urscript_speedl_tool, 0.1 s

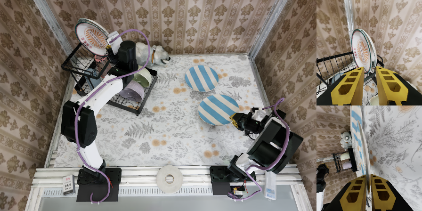R 338 862 413, -61 51 60, 37 86 -36, 5. L -225 613 669, -55 10 83, 82 -11 56, 23. Camera 948, -3 87 50, 100 3 0

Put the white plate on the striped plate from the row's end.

speedl(in_tool([0.000, 0.000, 0.000, 0.00, 0.00, 0.00]), a=5) # right
rq_move(255) # right
speedl(in_tool([0.000, 0.000, 0.000, 0.00, 0.00, 0.00]), a=5) # left
rq_move(197) # left
